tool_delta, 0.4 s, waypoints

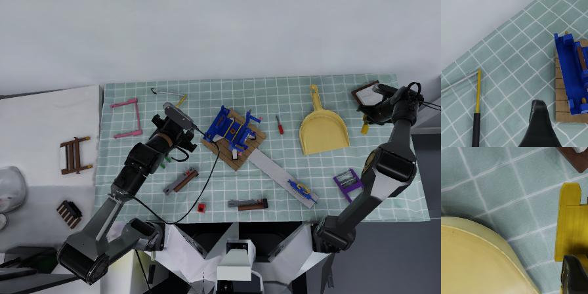R 484 966 397, -3 99 13, 93 8 -35, 10. L -156 770 318, 27 69 67, 77 26 -58, 43. Camera 1062, -6 95 30, 100 6 0

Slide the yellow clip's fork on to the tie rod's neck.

R521431494509506504490 L502476527502499503501
